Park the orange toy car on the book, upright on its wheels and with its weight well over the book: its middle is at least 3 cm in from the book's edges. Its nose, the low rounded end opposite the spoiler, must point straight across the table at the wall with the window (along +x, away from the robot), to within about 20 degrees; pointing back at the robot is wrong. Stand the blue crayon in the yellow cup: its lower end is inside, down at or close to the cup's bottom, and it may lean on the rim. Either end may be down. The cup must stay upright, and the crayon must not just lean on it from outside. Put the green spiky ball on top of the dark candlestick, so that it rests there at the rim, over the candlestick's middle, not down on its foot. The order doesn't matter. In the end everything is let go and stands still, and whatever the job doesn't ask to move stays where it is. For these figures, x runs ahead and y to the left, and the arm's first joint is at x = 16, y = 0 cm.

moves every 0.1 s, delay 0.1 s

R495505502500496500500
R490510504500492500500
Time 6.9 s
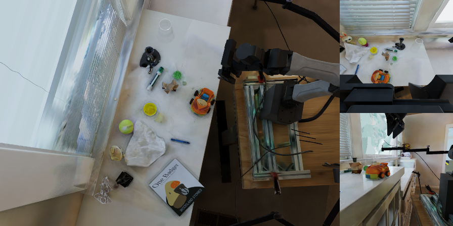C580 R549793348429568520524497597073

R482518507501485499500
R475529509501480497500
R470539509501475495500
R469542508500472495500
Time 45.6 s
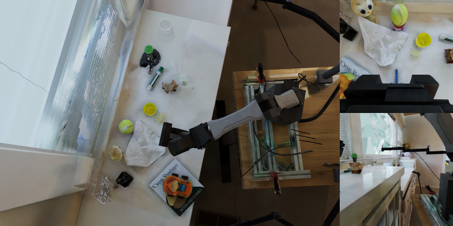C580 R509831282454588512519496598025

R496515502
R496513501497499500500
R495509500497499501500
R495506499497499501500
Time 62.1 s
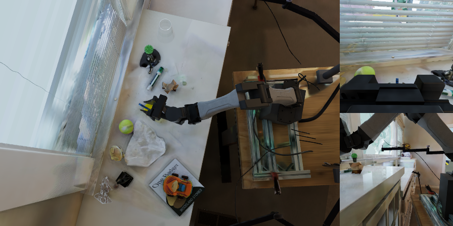C580 R469831319409522536536497593035

R500497500
R500497500
R504487499
R508478497
R517470494499500501505
R526466492499500501505
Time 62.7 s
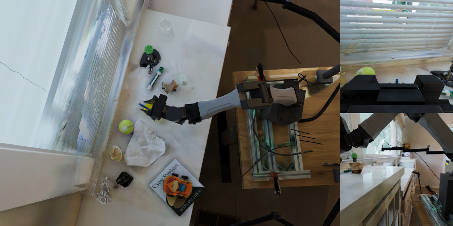C580 R470828319409522536536497593035

R535476488500500500516
R536490485500500498512
R533503485500500497507
R527509488500500496500
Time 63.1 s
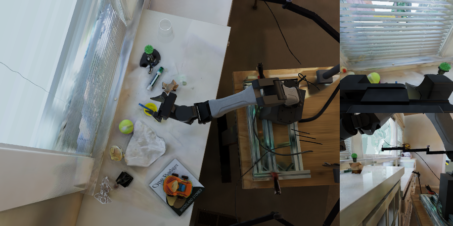C580 R478815316408518536536499593053

R519512494499501497500
R517508496499501498507
R516507496499501498507
R517506495499500498506
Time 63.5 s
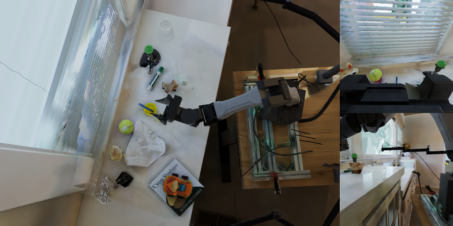C580 R482814314409519536536498593057

R516505493
R515507493
R515508494
R515510495
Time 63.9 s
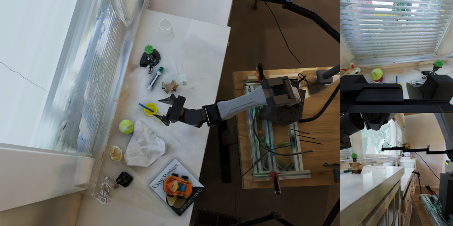C580 R485812313408519535536499593060

R513511496
R511511496
R508512497
R508513497
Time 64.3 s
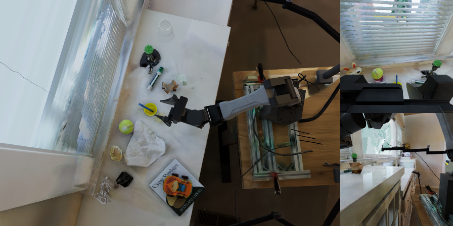C580 R487811313408519536536499593060

R508513497
R508514497500500497500
R506511498
R503506498
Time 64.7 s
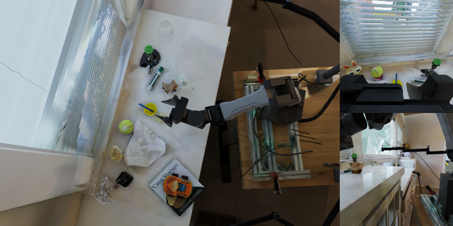C580 R488813312409520536536498593060

R501502500
hold
hold
hold
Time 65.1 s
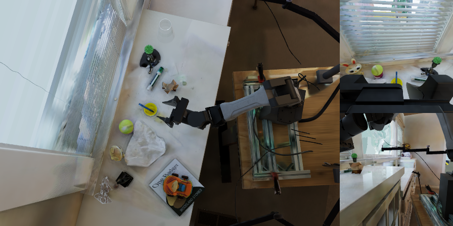C580 R489815312409521536536498593060

hold
hold
hold
hold
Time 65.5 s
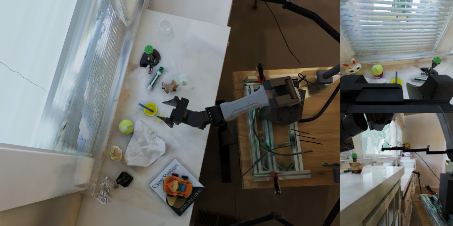C580 R489815312409521536536498593060

hold
hold
hold
hold
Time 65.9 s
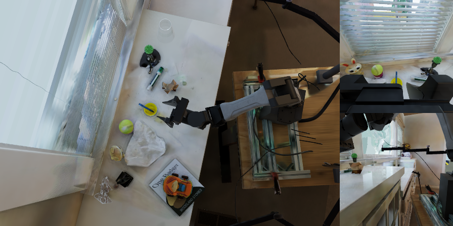C580 R489815312409521536536498593060

hold
hold
hold
hold
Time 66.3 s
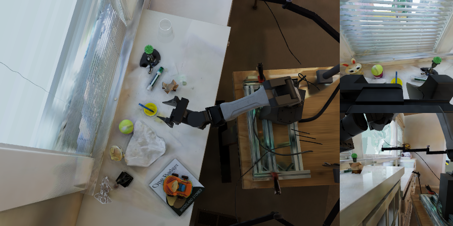C580 R489815312409521536536498593060

done
